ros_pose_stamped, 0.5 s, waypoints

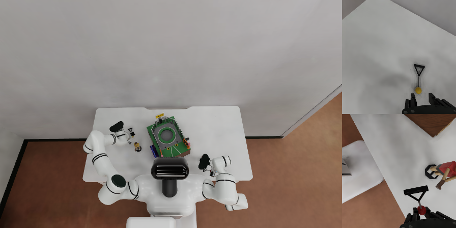R 166 -273 87, 6 -1 -100, 91 -42 6, 17. L 435 307 69, 38 5 -92, 49 -86 15, 33. Camera -129 -25 1441, 48 2 -88, -1 -100 -2
right_pose: {position: {x: 0.1662, y: -0.2728, z: 0.0872}, orientation: {x: 0.841, y: 0.540, z: 0.025, w: 0.021}}
right_gripper: {position: 0.0168}
left_pose: {position: {x: 0.4345, y: 0.3072, z: 0.0692}, orientation: {x: 0.944, y: 0.265, z: 0.196, w: 0.027}}
left_gripper: {position: 0.0327}

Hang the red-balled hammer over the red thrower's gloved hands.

right_pose: {position: {x: 0.1651, y: -0.2676, z: 0.0897}, orientation: {x: 0.907, y: 0.421, z: -0.013, w: -0.008}}
right_gripper: {position: 0.0026}
left_pose: {position: {x: 0.4488, y: 0.2992, z: 0.0425}, orientation: {x: 0.964, y: 0.168, z: 0.204, w: -0.033}}
left_gripper: {position: 0.0315}
